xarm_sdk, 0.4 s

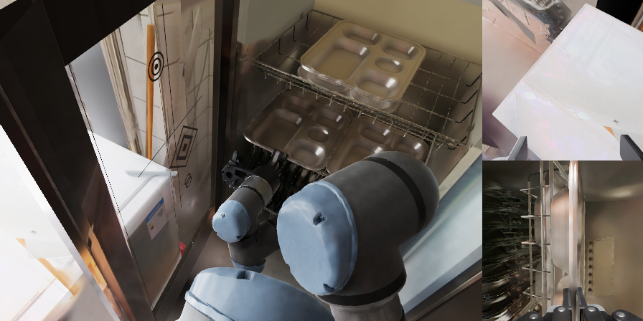R 617 -145 335, 76 -60 -24, 19 -15 97, 9. L 373 537 612, 48 1 -88, 0 -100 -1, 87. Camera 26 119 1019, 64 -16 -75, -15 -98 8
right.set_servo_cartesian([616.7, -145.2, 335.2, 103.9, -0.1, 51.8])
right.set_gripper_position(83)
left.set_servo_cartesian([373.5, 536.9, 612.2, -179.3, -28.8, -0.1])
left.set_gripper_position(845)

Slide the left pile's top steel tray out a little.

right.set_servo_cartesian([608.6, -137.6, 325.1, 102.0, 0.0, 51.9])
right.set_gripper_position(225)
